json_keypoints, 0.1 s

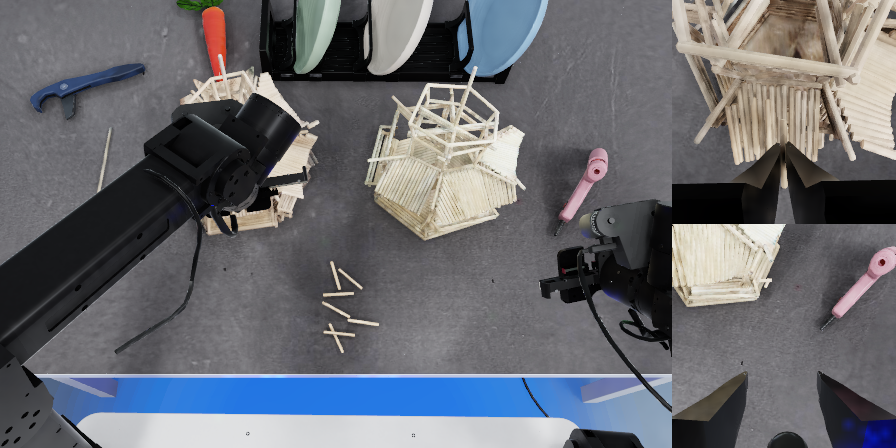R 247 -296 170, 56 12 -82, 21 -98 0, 43. L 339 124 142, 37 9 -93, 19 -98 -2, 3. Camera -3 10 848, 39 -2 -92, 0 -100 2
{"right": {"points": [179.8, -310.2, 268.0, 240.6, -264.8, 169.9, 253.7, -326.6, 169.7]}, "left": {"points": [294.8, 113.5, 253.3, 341.4, 112.3, 142.1, 337.1, 135.1, 142.5]}}

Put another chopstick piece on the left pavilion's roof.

{"right": {"points": [179.8, -310.2, 268.1, 240.5, -264.3, 169.9, 253.7, -327.1, 169.7]}, "left": {"points": [299.4, 114.5, 247.6, 346.4, 114.3, 136.7, 342.7, 133.9, 136.9]}}
